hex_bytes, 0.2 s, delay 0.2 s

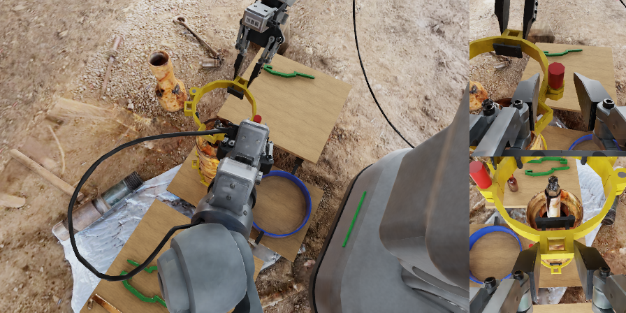R 16 462 357, -37 74 -56, -87 -7 48, 30. L 41 446 244, 24 46 86, 95 6 -30, 32. Camera 917, 0 93 37, 100 0 0

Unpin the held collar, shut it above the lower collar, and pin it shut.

8008008007FC8057FCFFF7F880381E7FC7F07FCFFF
